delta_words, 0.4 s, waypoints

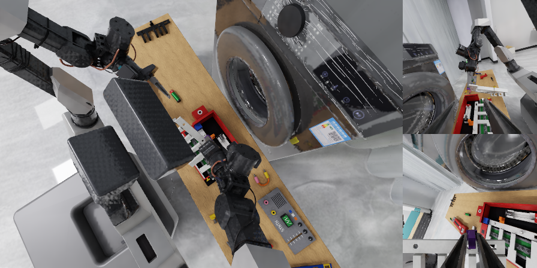R 24 594 120, -25 63 73, 61 69 -39, 9. L -111 516 219, 73 31 -61, -69 30 -66, 33. Camera 1167, 0 97 23, 100 0 0

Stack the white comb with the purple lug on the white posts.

R right 32 down 66 away 5 tipnear 25 cw 7 tipright 7 close 9 L left 13 down 38 away 47 tipnear 2 ccw 19 tipleft 19 open 1
